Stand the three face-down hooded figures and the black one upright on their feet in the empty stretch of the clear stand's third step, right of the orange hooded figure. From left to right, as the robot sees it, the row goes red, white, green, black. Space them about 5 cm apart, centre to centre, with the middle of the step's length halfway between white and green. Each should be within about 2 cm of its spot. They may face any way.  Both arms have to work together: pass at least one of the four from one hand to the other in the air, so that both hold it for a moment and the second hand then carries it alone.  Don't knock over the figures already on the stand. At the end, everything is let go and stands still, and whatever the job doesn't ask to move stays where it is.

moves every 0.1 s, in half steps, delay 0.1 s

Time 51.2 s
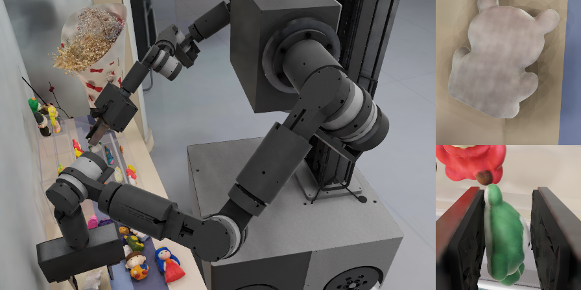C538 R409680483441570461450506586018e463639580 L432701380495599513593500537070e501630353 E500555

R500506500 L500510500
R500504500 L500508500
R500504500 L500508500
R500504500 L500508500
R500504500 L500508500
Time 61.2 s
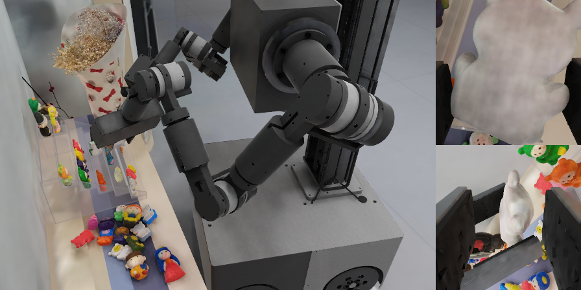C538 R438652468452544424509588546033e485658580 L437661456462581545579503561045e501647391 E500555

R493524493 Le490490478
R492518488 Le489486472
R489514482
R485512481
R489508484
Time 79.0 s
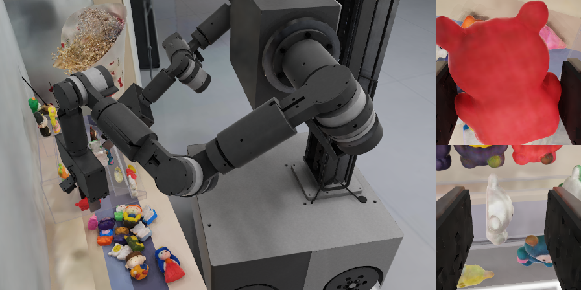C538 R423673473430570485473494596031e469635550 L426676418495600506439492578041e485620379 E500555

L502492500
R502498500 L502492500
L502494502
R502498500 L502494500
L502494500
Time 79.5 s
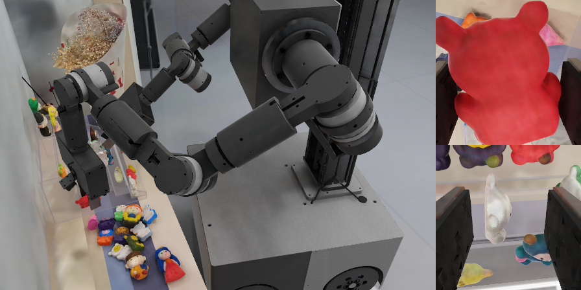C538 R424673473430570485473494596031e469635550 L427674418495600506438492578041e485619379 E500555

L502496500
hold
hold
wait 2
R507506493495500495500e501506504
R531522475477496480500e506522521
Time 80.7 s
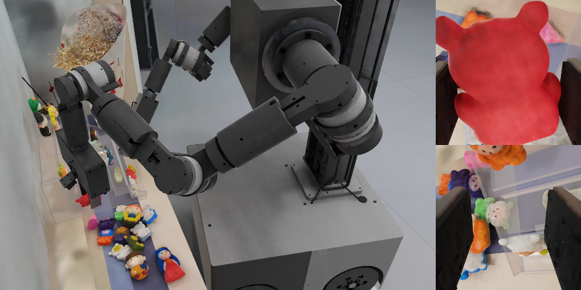C538 R438673461458574448475546585031e473646562 L427674418495600506438492578041e485619379 E500555

R502404511430512469500e550550572
R489416524447510478500e541536556
R488448520470508488500e524518533
R497482508489504496500e510506512
hold
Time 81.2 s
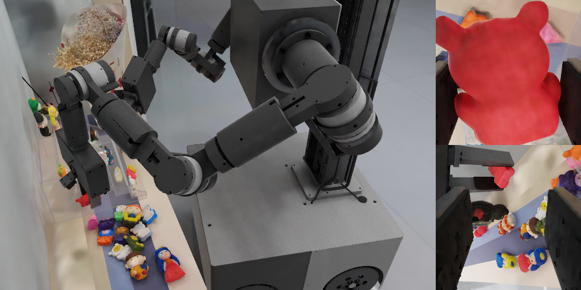C538 R439651463468544416499588547031e484657578 L427674418495600506439492578041e484619379 E500555

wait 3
L500500502500502500500e500500500
L501500504502508500500e500500500
L503498509504516501500e500500498
L503498515504520501500e500500500
L505498519504526501500e500498500
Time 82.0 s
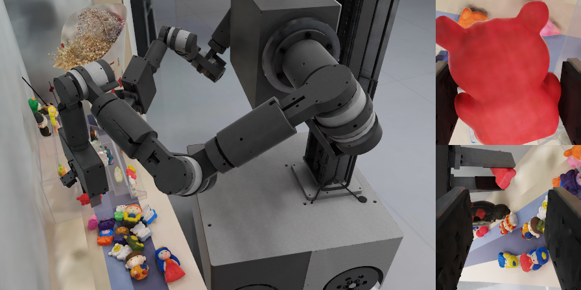C538 R439651463468544416500589547031e484658579 L427673419495600508445491583041e484619379 E500555

L506496521506532501500e500500498
L506494523508536503500e500500498
L507494528509542504500e501500496
L511494530509544506500e500500498
L511492530509546508500e501500496
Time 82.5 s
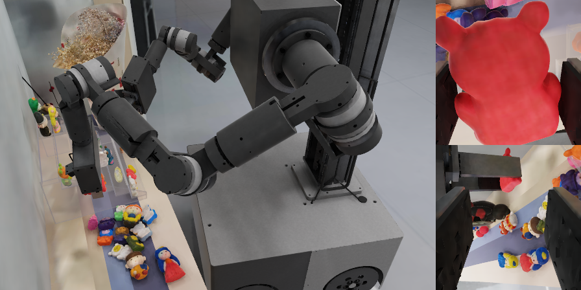C538 R439651463468544416500589547031e484658579 L429672426497599516478483596041e484618379 E500555

L510490532511550508500e500498498
L512488535513550508500e500498500
L514488535513552508500e500498500
L514488535512552510500e500498500
L514486535512552512500e500498498
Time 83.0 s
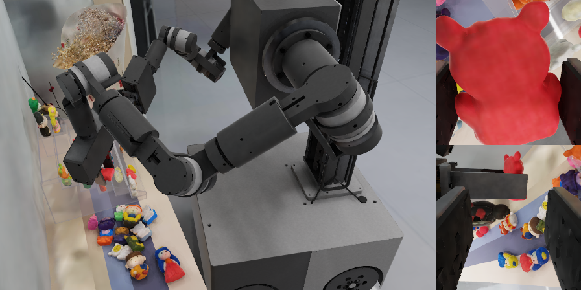C538 R439651463468544416500589547031e484658579 L433669436500596528528473592041e485618378 E500555

L514486533514552515500e500498498
L514484533514548515500e501500496
L515486531512546514500e500498498
L515486529514546515500e500498500
L513484527514542515500e500500498
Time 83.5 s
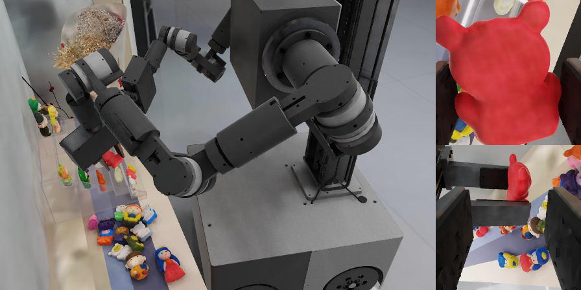C538 R439651463468544416500589547031e484658579 L437665445504592539571470564041e485618377 E500555

L514486525512538514500e500498500
L512486523510534512500e500498500
L511488520508530512500e498496500
L509490516508524510500e500500498
L508492512507520507500e500500498
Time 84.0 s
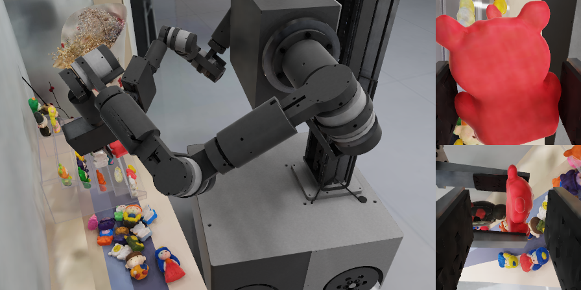C538 R439651463468544416500589547031e484658579 L440662451507588546591475534041e484618377 E500555

L504494509505514507500e500500500
L503496507503508505500e500502498
Le500500500
hold
hold
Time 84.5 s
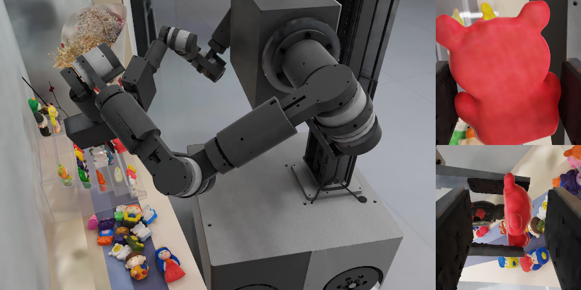C538 R439651463468544416500589547031e484658578 L441660453508587548595478524041e484617377 E500555

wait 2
R503508492500500500508
R505516485500500500508
R508520481
R506512487
R499510486
R492512478
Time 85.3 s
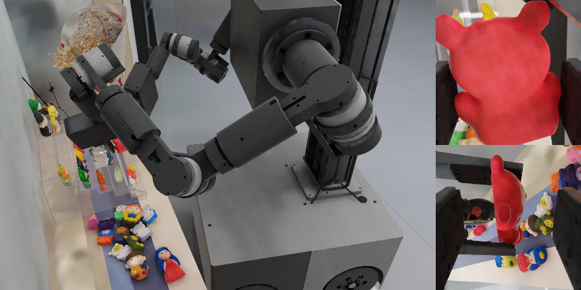C538 R440655460468544416500588547039e486659577 L441660453508587548595478524041e484617377 E500555

R492512476
R495508483
R496506487
R496506489
R499502494500500500495
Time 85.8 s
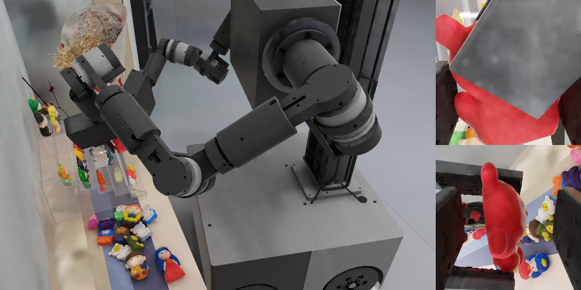C538 R439658455468544416500588547039e486658574 L441660453508587548595478524041e484618377 E500555

R500500498500500500495e491496504 Le501508506
R500500500500498500494e491496506 Le501508506
R500500502502498502494
R500500500502500500494
R500500500500500500494
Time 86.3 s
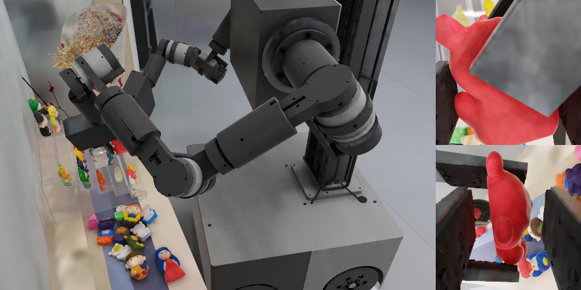C538 R439658454469544416499588547027e485658574 L440660452507587548595479525041e485618377 E500555

R500502500500500500494
R500502500500500500494
R500500500500500500494
R500500500500500500494
R500500500500500500494
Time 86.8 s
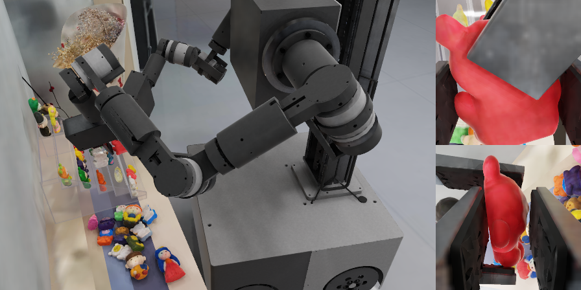C538 R439658454468545416499588547017e484657574 L440660452507587548595479525041e485618377 E500555

R500500500500500500495
R500500500500500500495
R500502500500500500507
hold
hold
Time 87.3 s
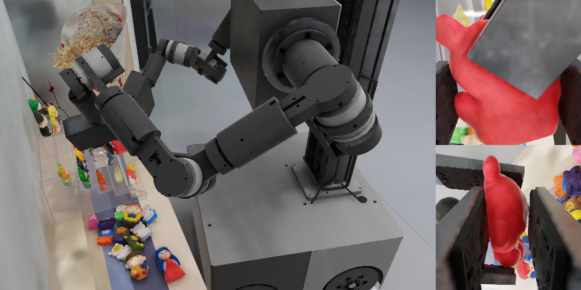C538 R439658454468544416499588547016e484657574 L440660452507587548595479525041e485618377 E500555

hold
L500500500500500500516
L500500500500500500516
hold
hold
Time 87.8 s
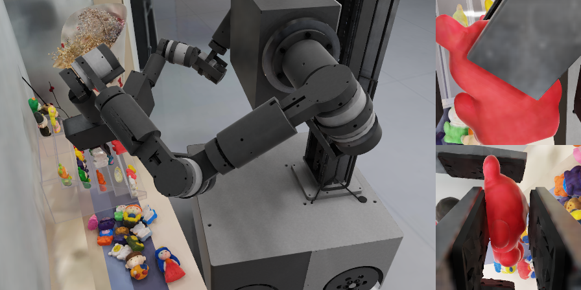C538 R439658454468544416499588547016e485657574 L440660452507587548595479525056e485618377 E500555

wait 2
R500498500 L499490494506496501500
L498482489511494504500
L498482489511496504500
L497484491509496504500
L497484491509496504500
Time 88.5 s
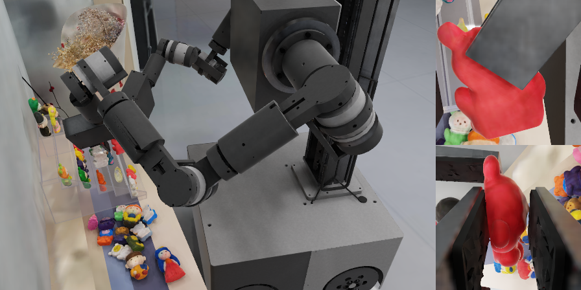C538 R439658454468544416499588547016e484657574 L440656451504584555595479525056e487621373 E500555

R500498500 L499486492508496503500
L501492494506496503500
Re490494508 L501492496506496503500
Re488494508 L499490494506498503500
L499490494506498501500
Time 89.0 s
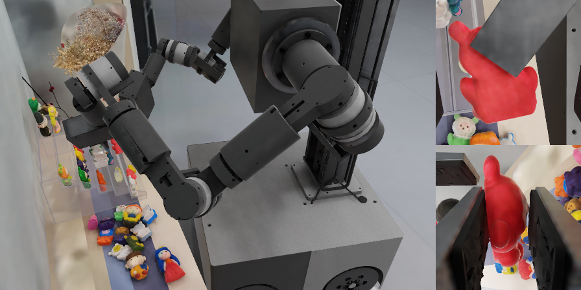C538 R438657454468544416499588547016e484657574 L440653449499580560594481527056e489624369 E500555

R500498500 L501492496506496501500
L501492496506498503500
L501494496
L500496498504498501500
L500494498
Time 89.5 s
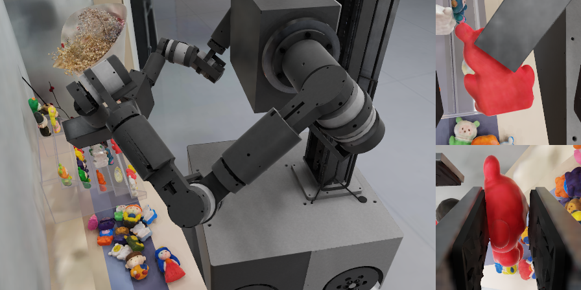C538 R438657454468544416499588547016e483657575 L440651448497577564594481527056e491625367 E500555

R500498500 L501494496504498501500
L501494496
L501496496504498503500
L500494498
R500500500 L500494498504498501500
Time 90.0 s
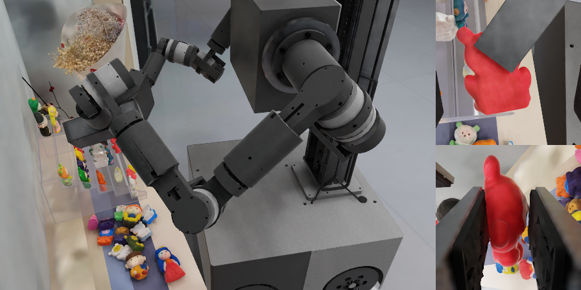C538 R439657454468544416499588547016e483656575 L441649448495575567594482528056e493627365 E500555

L499494496
R500498500 L501494496504498501500
Re491494506 L500494498504498503500
Re491494506 L500498498
hold
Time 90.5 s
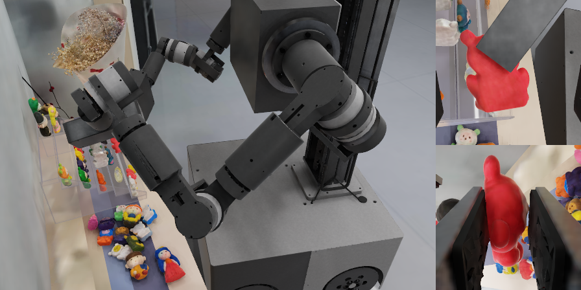C538 R438657454468544416499588547016e482656575 L441647447493572569594482529056e494628364 E500555

hold
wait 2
R500506500506500503500e499498494
R498520500520496516500e491492482
R491532503537490531500e481482468
R482538511552486540500e474472455
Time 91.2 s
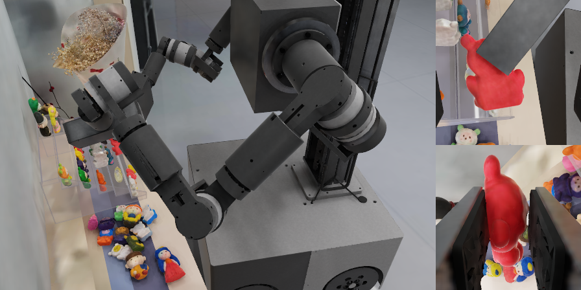C538 R438660455466550421490582556016e480654573 L441647447493572569594482529056e494628364 E500555

R474532522563484546500e471466446
R470518531566484549500e473462444
R467504539563486546500e477460449
R468492541556488540500e481464456
R475484536545492530500e488470465
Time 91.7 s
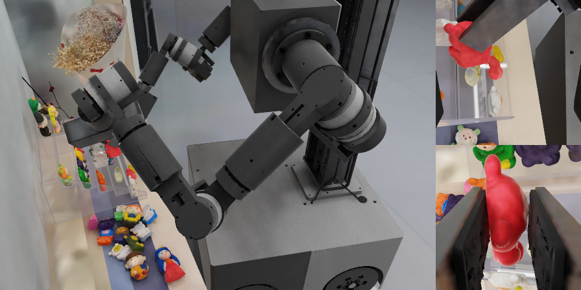C538 R430666463448571451455526586016e473645560 L441647447493572569594482529056e494628364 E500555

R484486523527496519500e492482478
R494494509509498508500e497494493
R500498500
R500500500
hold
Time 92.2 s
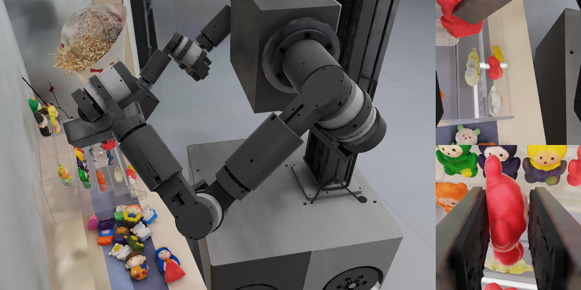C538 R428663467441571462451506587016e472641555 L441647447493572569594482529056e494628364 E500555

hold
R493510493
R490518488
R490520488
R488522486e483484503
R490518488e479480502
R490516490
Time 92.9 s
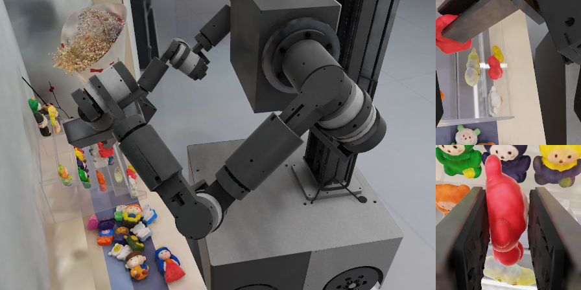C538 R426668463441571462451506587016e471640555 L441647447493572569594482529056e494628364 E500555

R490520488
R490522486
R488520486
R490516488e491486496
R497520495e489490502
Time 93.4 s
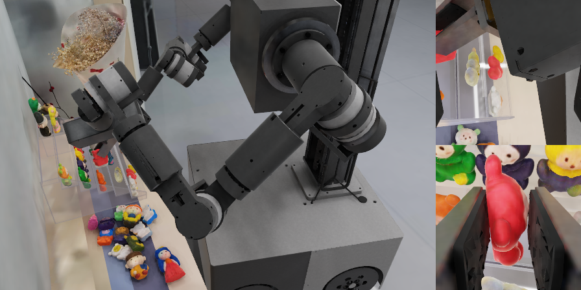C538 R422673461441571462451505587016e470639554 L441647447493572569594482529056e494628364 E500555

R498526500
R500528500
R500528500
R500522500
R500518500
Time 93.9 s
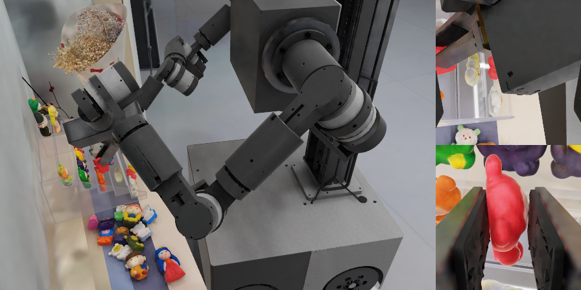C538 R422680459441571462450506587016e470639555 L441647447493572569594482529056e494628364 E500555

R500518500e493494503
R500514500e491492503
R500510502
R500504500500500500516
R500502500500500500516
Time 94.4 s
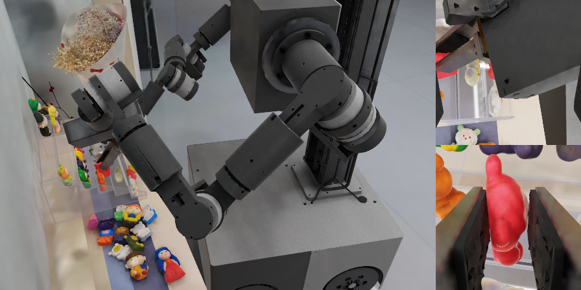C538 R422683459441571462450506587021e470639556 L441647447493572569594482529056e494628364 E500555

hold
hold
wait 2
R502488500
R506476503
R508474503
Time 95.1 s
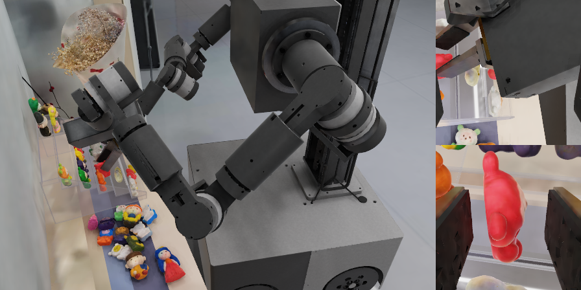C538 R422683460441571462450505587031e470639556 L441647447493572569594482529056e494628364 E500555

R506474503
R504486503
R504486503
R506476503
R506472503
